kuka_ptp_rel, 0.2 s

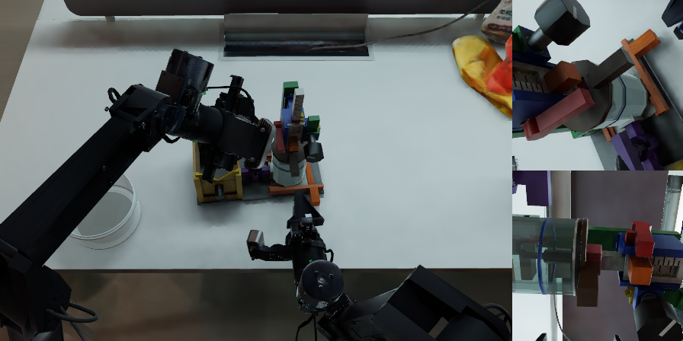R joints 46 112 34 80 38 -91, 376 -56 116, 99 17 -1, 1 0 100, 31. L joints -24 114 111 -50 27 86, 440 30 214, 30 -64 -71, -79 26 -56, 45. Camera -4 -5 852, 51 4 -86, 6 -100 0

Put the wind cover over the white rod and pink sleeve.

R: PTP_REL {A1 0.03, A2 0.10, A3 0.14, A4 -0.01, A5 0.05, A6 -0.02}
R: GRIP(31.5)
L: GRIP(43.8)
